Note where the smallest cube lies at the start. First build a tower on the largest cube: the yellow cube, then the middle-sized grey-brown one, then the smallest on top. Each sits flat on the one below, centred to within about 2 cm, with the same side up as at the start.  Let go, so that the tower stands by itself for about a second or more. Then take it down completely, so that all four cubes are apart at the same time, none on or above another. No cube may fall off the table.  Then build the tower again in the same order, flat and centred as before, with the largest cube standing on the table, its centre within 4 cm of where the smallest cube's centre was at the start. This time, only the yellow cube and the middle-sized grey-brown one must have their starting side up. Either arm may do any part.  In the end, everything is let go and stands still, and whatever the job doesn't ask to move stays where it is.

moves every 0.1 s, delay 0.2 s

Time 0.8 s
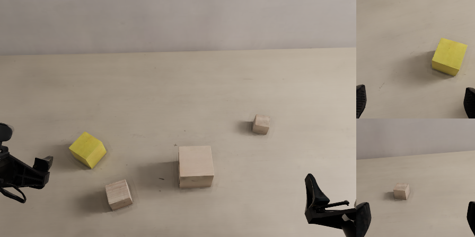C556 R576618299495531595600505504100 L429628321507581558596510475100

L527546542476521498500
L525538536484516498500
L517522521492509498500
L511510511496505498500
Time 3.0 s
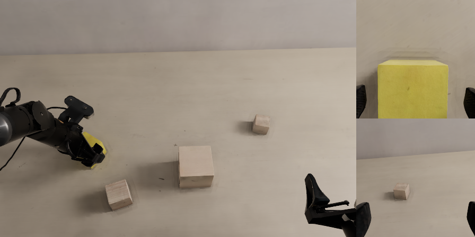C556 R576618299495531595600505504100 L447663337521595521584493447100

L499504500
L498502499
L498502498
L498502498
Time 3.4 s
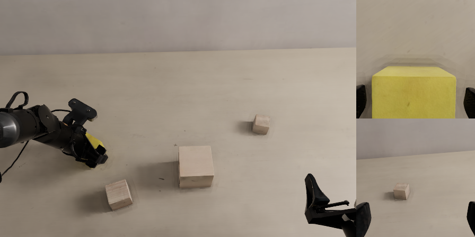C556 R576618299495531595600505504100 L447665338521595522584493447100

L498502499
hold
hold
hold
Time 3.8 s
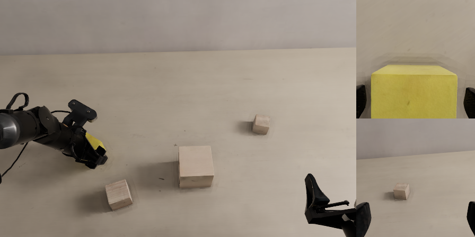C556 R576618299495531595600505504100 L447666338521595522585494447100

hold
L500500500500500500460
L500500500500500500460
L500501500500500500460
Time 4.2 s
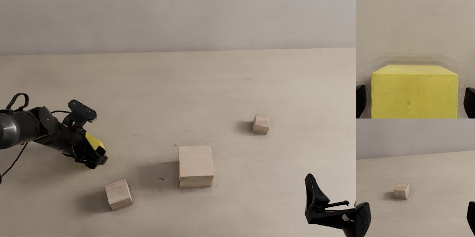C556 R576618299495531595600505504100 L447666338521595522585494447093

L500501500500500500460
L504485498500501500460
L508469497500502500460
L531457489500508500460
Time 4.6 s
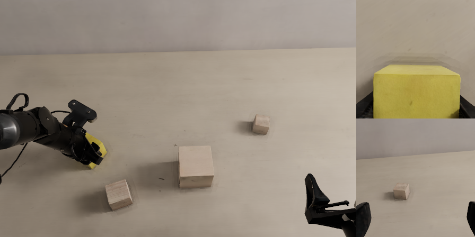C556 R576618299495531595600505504100 L447665338521595523585494447060

L551450484500513500490
L568452479500516500490
L574456476500516500490
L577461475500516501490
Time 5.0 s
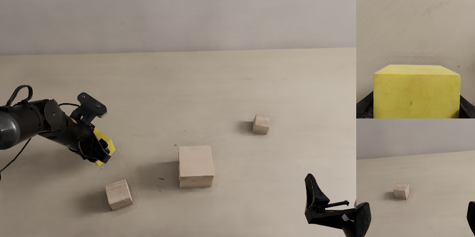C556 R576618299495531595600505504100 L461653333523595520578494437060

L578464475501515501490
L578469475501514500490
L577474475501513500490
L567485478500510501490
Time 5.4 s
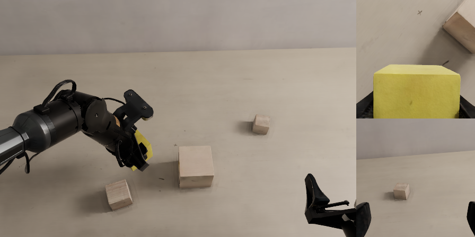C556 R576618299495531595600505504100 L488641324527595516564494424060

L557493482500507501490
L533497490500503501490
L515497497
L503497500
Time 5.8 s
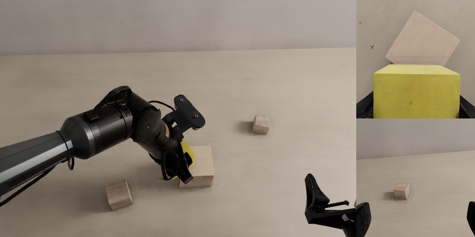C556 R576618299495531595600505504100 L508639317529595512556494417060

L499496502
L499496503
L499496503
L499497502
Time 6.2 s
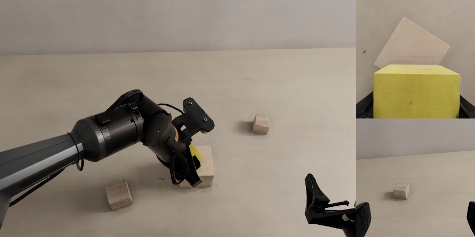C556 R576618299495531595600505504100 L509639316528595512556494417060

L499498502
hold
hold
hold
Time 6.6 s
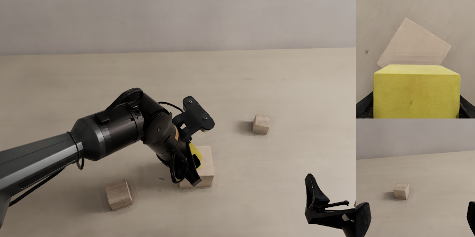C556 R576618299495531595600505504100 L509638317528595512556494417060

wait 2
L509502506
L518504513
L523509517
L524514517
